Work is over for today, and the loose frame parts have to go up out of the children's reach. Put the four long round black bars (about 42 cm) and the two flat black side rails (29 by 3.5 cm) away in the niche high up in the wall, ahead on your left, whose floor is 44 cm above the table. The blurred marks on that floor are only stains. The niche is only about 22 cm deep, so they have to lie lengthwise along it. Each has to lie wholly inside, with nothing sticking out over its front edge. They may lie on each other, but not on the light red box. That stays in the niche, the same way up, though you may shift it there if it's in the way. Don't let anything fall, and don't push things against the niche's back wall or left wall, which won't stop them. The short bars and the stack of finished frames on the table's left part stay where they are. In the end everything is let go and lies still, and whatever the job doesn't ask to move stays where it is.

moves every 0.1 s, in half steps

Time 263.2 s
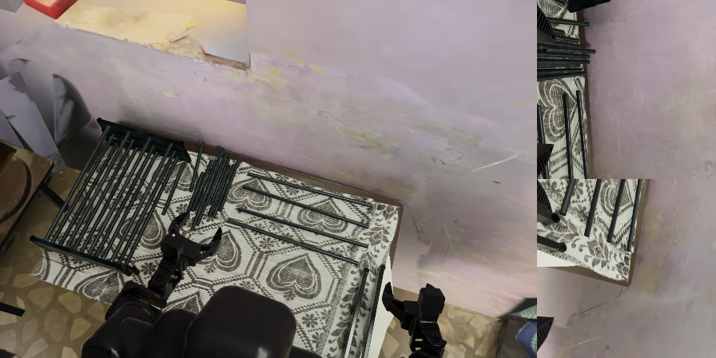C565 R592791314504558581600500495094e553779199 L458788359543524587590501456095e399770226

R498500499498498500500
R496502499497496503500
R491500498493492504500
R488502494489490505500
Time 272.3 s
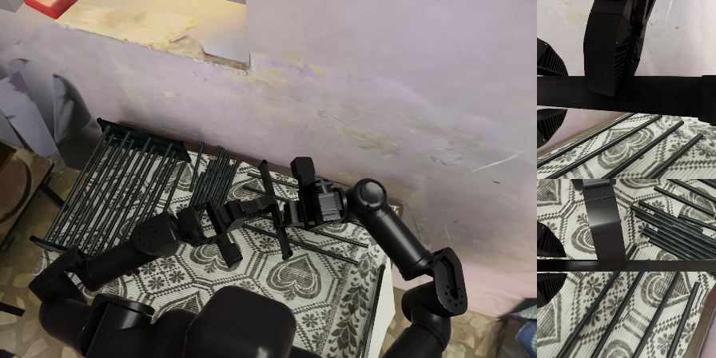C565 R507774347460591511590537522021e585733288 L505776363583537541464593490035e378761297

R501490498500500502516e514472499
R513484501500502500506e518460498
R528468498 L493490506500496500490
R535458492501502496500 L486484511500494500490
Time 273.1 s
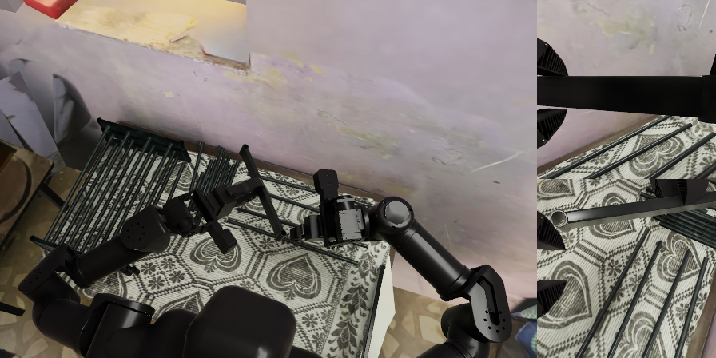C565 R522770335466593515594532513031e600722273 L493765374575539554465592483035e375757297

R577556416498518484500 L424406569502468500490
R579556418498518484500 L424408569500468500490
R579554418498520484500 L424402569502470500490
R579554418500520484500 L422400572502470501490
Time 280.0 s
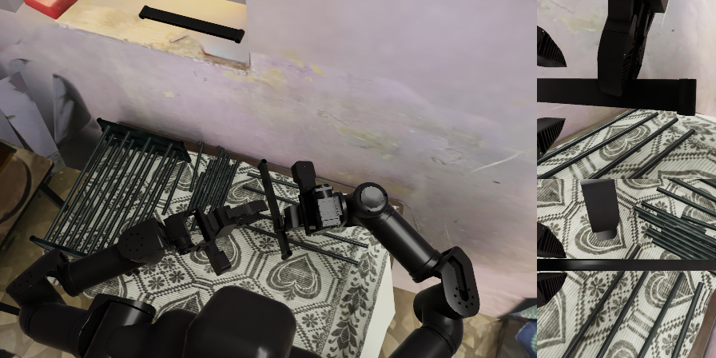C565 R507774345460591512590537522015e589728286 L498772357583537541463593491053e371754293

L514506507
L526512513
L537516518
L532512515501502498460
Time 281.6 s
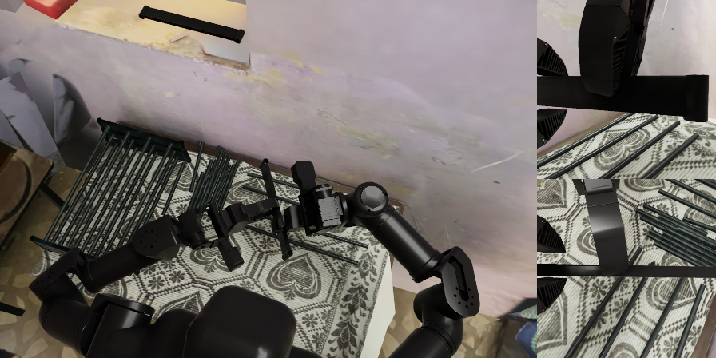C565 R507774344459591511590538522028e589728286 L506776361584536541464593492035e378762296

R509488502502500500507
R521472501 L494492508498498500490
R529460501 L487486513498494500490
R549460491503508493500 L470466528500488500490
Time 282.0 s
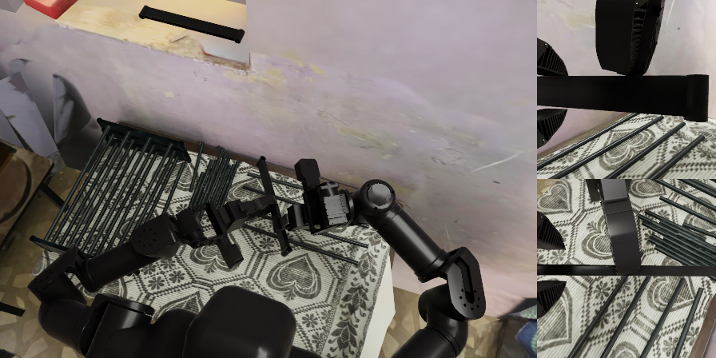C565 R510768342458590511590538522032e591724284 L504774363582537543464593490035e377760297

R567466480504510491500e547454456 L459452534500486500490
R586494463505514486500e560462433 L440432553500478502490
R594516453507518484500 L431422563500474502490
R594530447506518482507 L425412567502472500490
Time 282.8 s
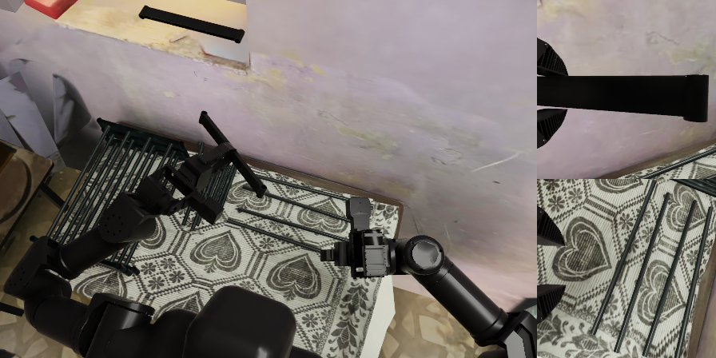C565 R543773323481595525598519504041e611718251 L475744389559540570469591475035e371750301

R596528447506520482500 L422404570502470501490
R594526447506518482505 L421402574502470500490
R592526446507518484500 L421404574502470500490
R583524452507518484505 L421406574500470500490
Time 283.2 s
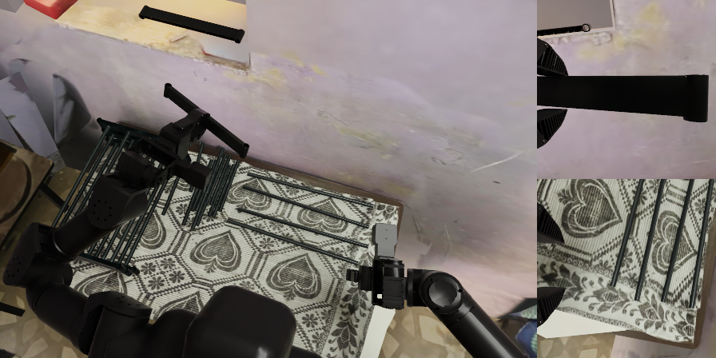C565 R561778312495595531599508492046e613716231 L459727403542541581474591468035e373743309

R578520455505516486500 L418406573500468502490
R561518463504512489500 L422408578502470501490
R552516469502510491500 L428410580502472501490
R534510480503508493500 L439422590498474500490
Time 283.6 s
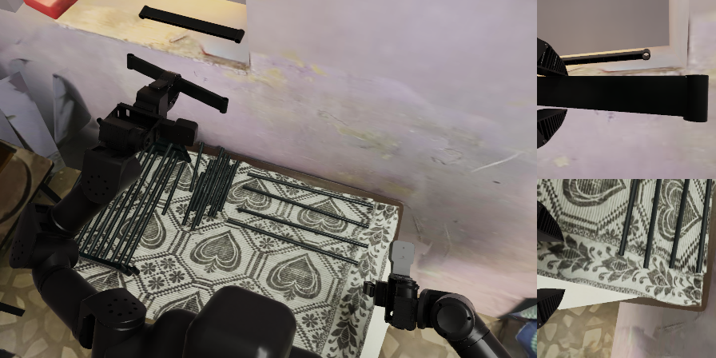C565 R572781306504594533599502485048e612713219 L443710419523542588480590462035e379735319

R527506485501506496500 L451428596496476501490
R515504492 L467444604495480503490
R512502499 L478454610493484504490
R509502502 L493472611491488504490
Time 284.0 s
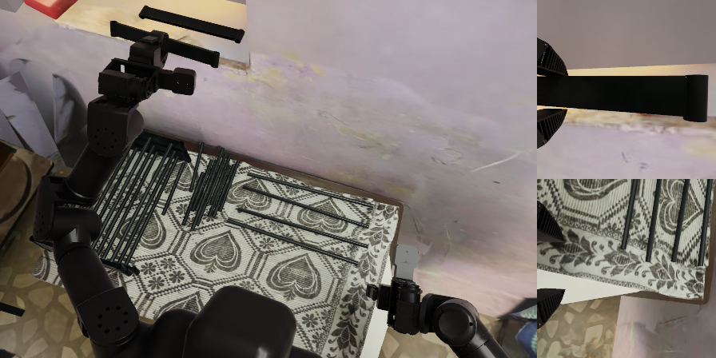C565 R574781304504594533599501484048e612712216 L437700441511547588483588455035e393726332

R508502500 L499480609490490502490
R508502500 L512494606488494503490
R509502502 L518500603488496503490
R506500501 L517514580493498504490
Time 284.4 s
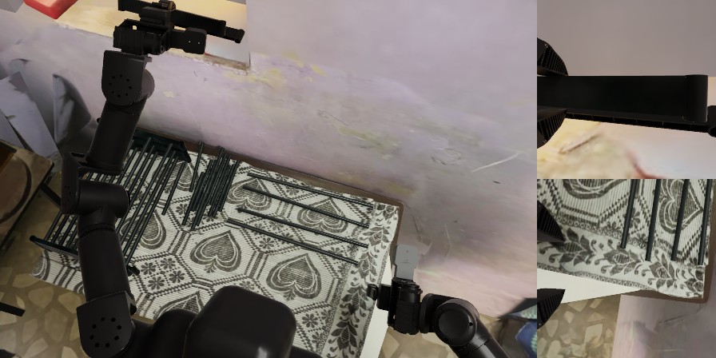C565 R574782304505594533599501484048e612712216 L440700462507553585483584449035e410714341

R506500501 L512526559494498501490
R504500499 L504532534496500501514
L504526516498500500507
L499514506498500500506
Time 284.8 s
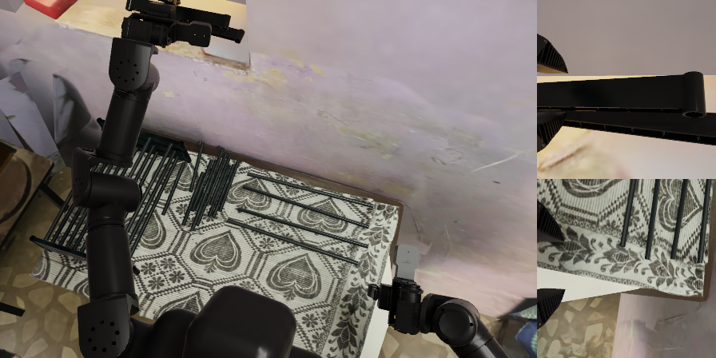C565 R575782304505594533599500483048e612712216 L441704468506555584482583447041e417710342

L502510501
hold
hold
hold
L498496490
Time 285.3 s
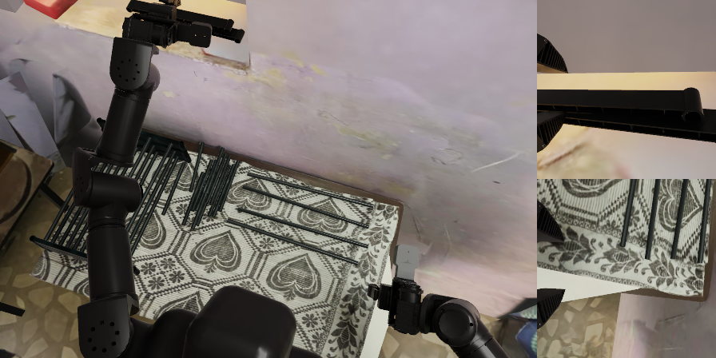C565 R574782304505594533599500483048e612712216 L441705468506555583482583446041e417710342

L495494481
L488492458
L485492436
L488500406498502500500
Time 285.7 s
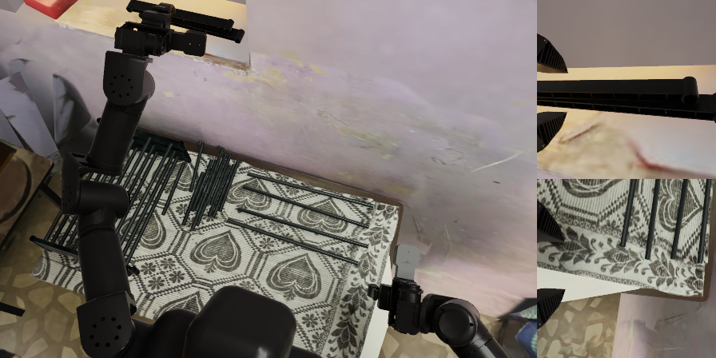C565 R574782304505594533599500483048e612712216 L438704457505556583482582445041e408717339

L494512386496504501500
L502524376495506503500
L505530372495506503500
L518544377490506502500
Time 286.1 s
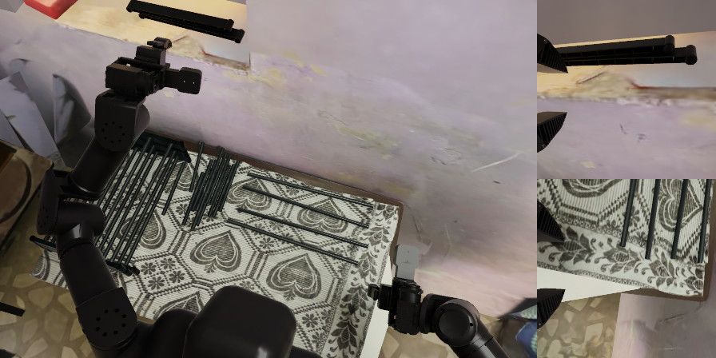C565 R575782304505594533599500483048e612712216 L438709432507560579480579442041e393726333

L530556382486504503500
L548572396482504504500
L557580409482504504500
L568592422479504505500e502506500
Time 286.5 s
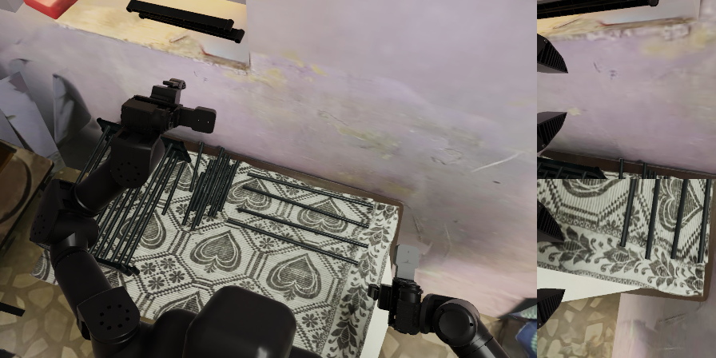C565 R575782304505594533599500483048e612712216 L447723412507570571477570433041e389731329

L577596433476504504500e512498509
L575594435477504505500
L577592435479504505500
L577592435479504505495
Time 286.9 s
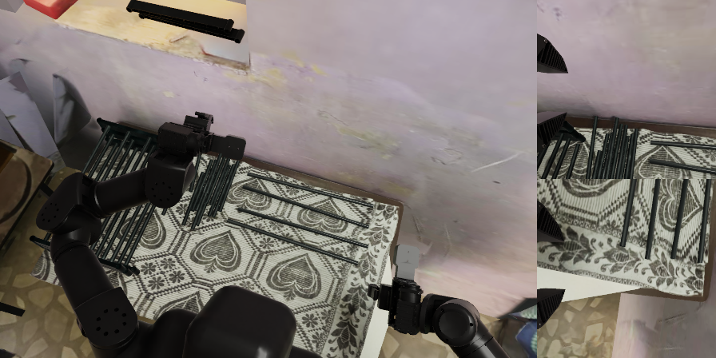C565 R575782304505594533599500483048e612712216 L462743398506581558475557422041e393728332

L575592435477504505495
L575592435477504505495
L573592436477504505500
L573594436476504504500
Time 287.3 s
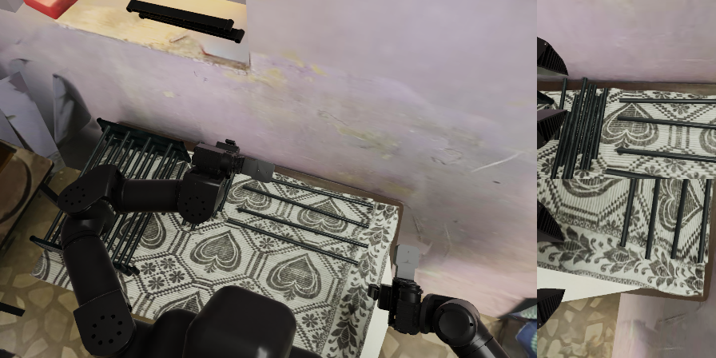C565 R575782304505594533599500483048e612712216 L478761385505590543472543414036e403724337

L571594436476502504500
L573596436474502504500e574514520
L573596436475502506500
L572592438477502505500
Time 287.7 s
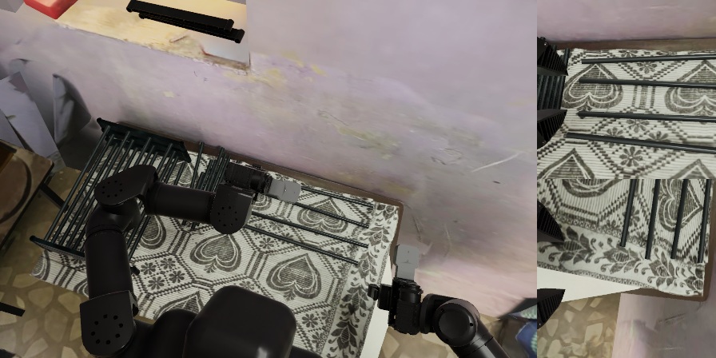C565 R575782304505594533599500483048e612712216 L493780372504596526469526409036e418728341

L571598434476502504500
L569598437476502504495e575540495
L571598434474502504495e576538490
L568592441478502503495
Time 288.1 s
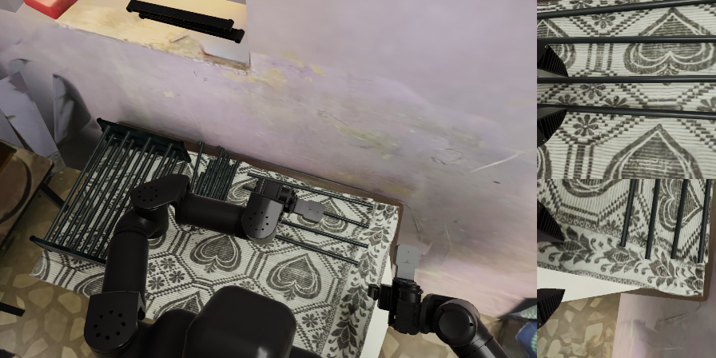C565 R575782304505594533599500483048e612712216 L508799359502599510467510406032e433737339

L564594442478500503500
L549586456484500502500
L538576469490500502500
L521554483494498501500e525524484
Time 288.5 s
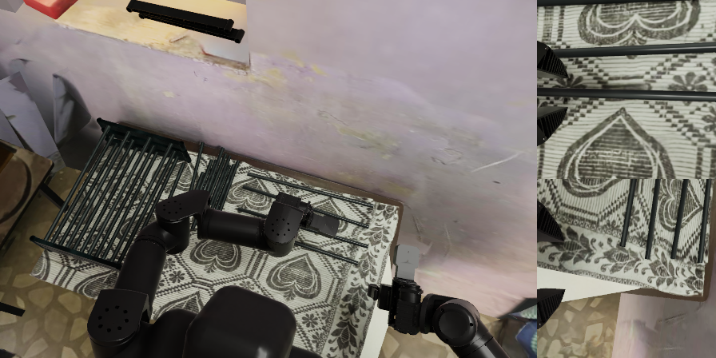C565 R575782304505594533599500483048e612712216 L517815351500600501466501406030e444747334

L512534489
L504514499
L501506498
hold
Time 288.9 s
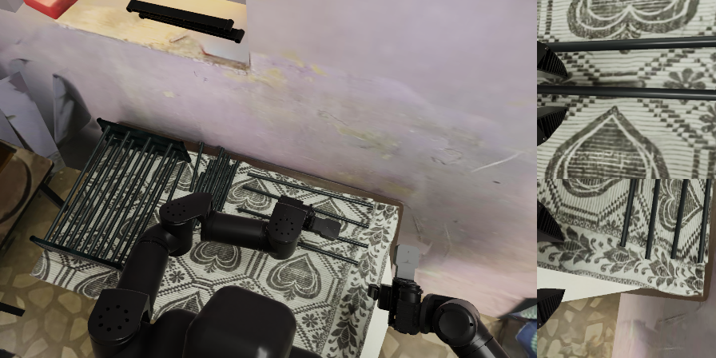C565 R575782304505594533599500483048e612712216 L518818350500600500467500406030e445748333

hold
L500508502
L500514502
L502516500
L502514500500502500500
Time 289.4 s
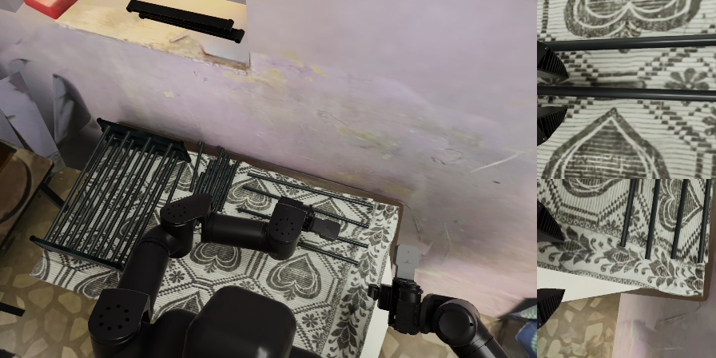C565 R575782304505594533599500483048e612712216 L518820351500600500467500406030e445750332

L502510501
L500512502
L500514500
L500512500
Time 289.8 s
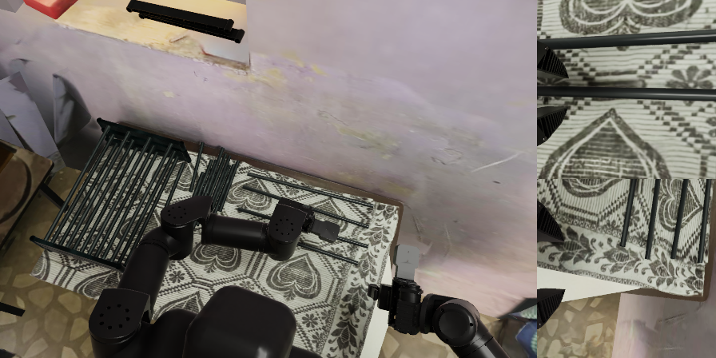C565 R575782304505594533599500483048e612712216 L518823351500600500466500406030e445751332

L502510501
L502512501
L502512500
L500510500
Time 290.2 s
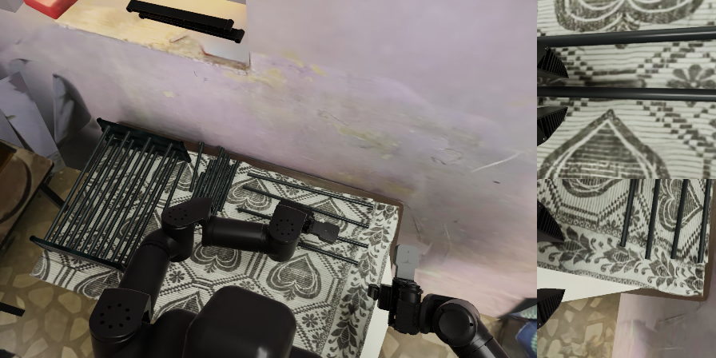C565 R575782304505594533599500483048e612712216 L518825351500600500466500406030e445752331

L502508500
L502510501
L502508501
L498512500
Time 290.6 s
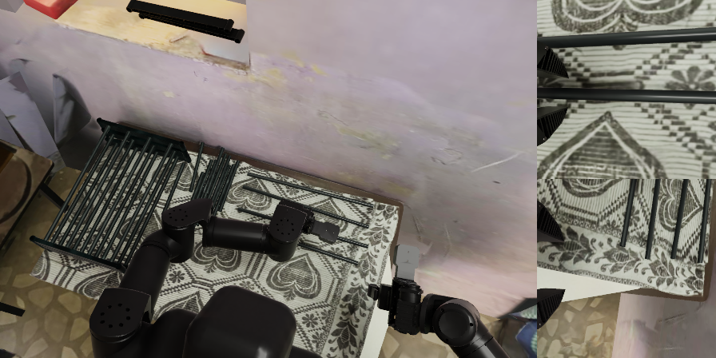C565 R575782304505594533599500483048e612712216 L519826351500600500466500406031e446753331

L500500500
hold
L500500500
L500500500
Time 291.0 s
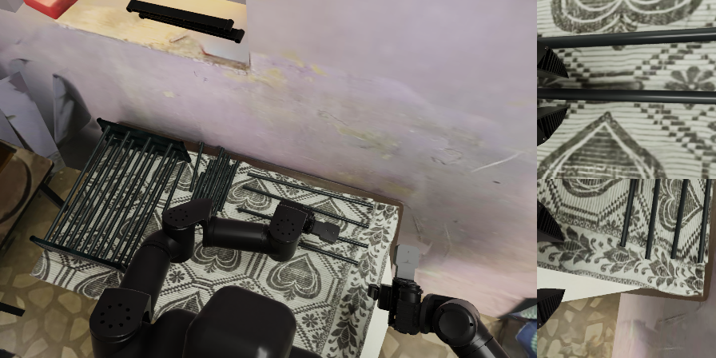C565 R575782304505594533599500483048e612712216 L519826351500600500466500406030e446753331

L496496499500500500469
L495494497498500500469
L496496499498500500478
L498498500500500500489
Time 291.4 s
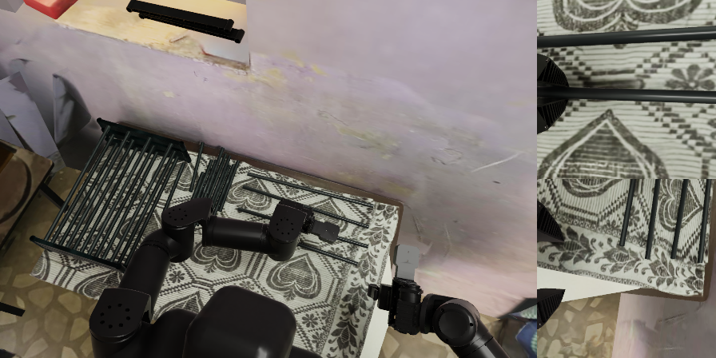C565 R575782304505594533599500483048e612712216 L518825351500600500466500406011e445752331

L498500500500500500489
L498500500500500500489
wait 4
L500488500
L500478500
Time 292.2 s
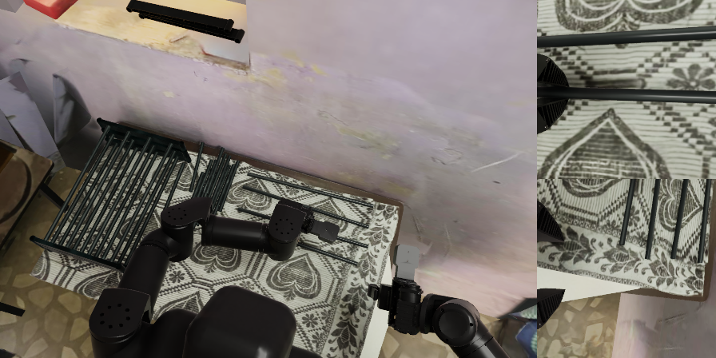C565 R575782304505594533599500483048e612712216 L518824351500600499466499406011e445751332

L499450504
L497430505502500500490
L484404520507500496490
L470390530511500495490
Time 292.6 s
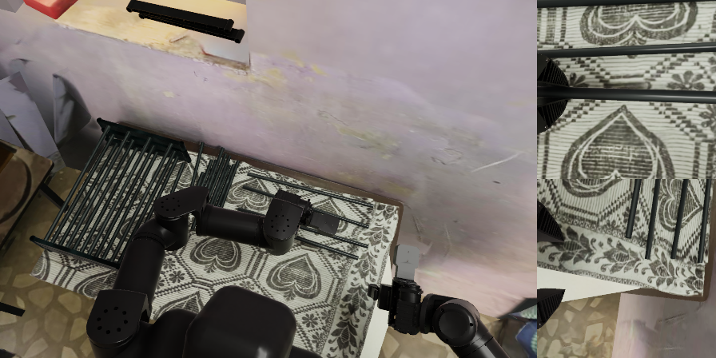C565 R575782304505594533599500483048e612712216 L515809352501600501466501406011e441743336

L450390551517498494490
L438396562523500493490
L426406569523500493490
L425408567523500493490
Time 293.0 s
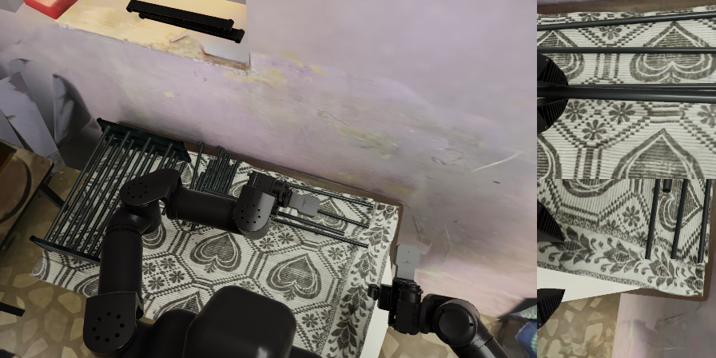C565 R575782304505594533599500483048e612712216 L502789365505599515467516407011e426730341

L425408567524500490490e404438502
L427406566524500490490e404442494
L426402569524500490490
L426406569524500490490
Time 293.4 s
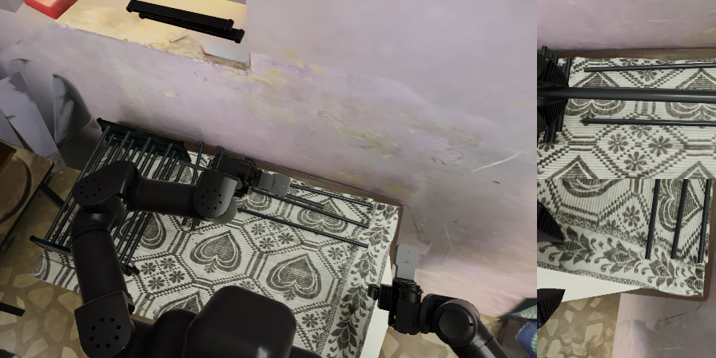C565 R575782304505594533599500483048e612712216 L486771378511594531469533411011e406721339

L426406569525500492490
L425406567525500492490
L424404569526498490490
L423406567524498490490
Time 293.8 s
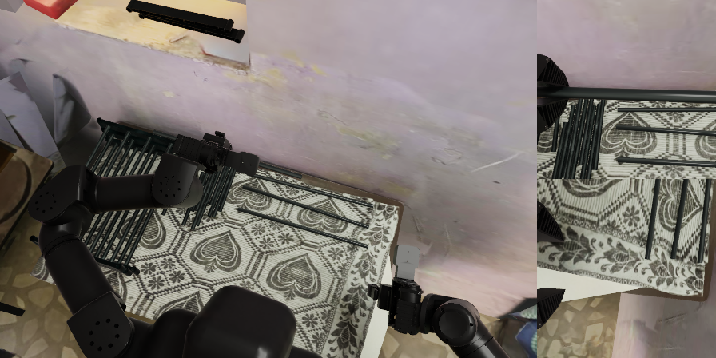C565 R575782304505594533599500483048e612712216 L470753392516587547471550418011e390717332

L423406567524500490490
L422406570524498490490
L417408569522496491490
L419410568523498493490
